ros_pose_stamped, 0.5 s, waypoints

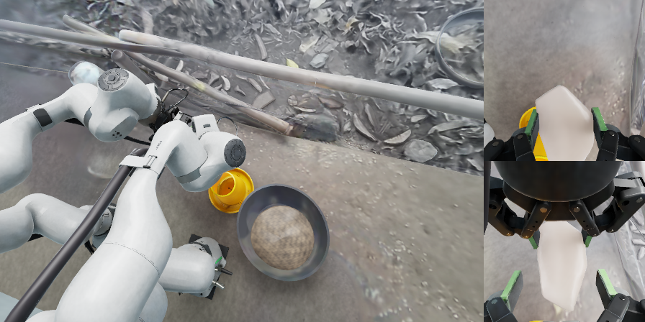R 386 -70 267, 14 74 -66, 98 -19 0, 90. L 398 -17 254, -1 0 -100, 98 -18 -1, 66. Camera 212 -471 1031, 20 23 -95, 32 -93 -16
right_pose: {position: {x: 0.3859, y: -0.0704, z: 0.2674}, orientation: {x: -0.703, y: -0.580, z: -0.316, w: 0.263}}
right_gripper: {position: 0.0905}
left_pose: {position: {x: 0.3981, y: -0.0166, z: 0.2542}, orientation: {x: -0.767, y: -0.641, z: 0.004, w: 0.002}}
left_gripper: {position: 0.0663}

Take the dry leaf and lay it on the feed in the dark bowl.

right_pose: {position: {x: 0.3913, y: -0.0616, z: 0.2582}, orientation: {x: -0.700, y: -0.588, z: -0.313, w: 0.258}}
left_pose: {position: {x: 0.3981, y: -0.0166, z: 0.2542}, orientation: {x: -0.767, y: -0.642, z: 0.003, w: 0.001}}
left_gripper: {position: 0.0257}
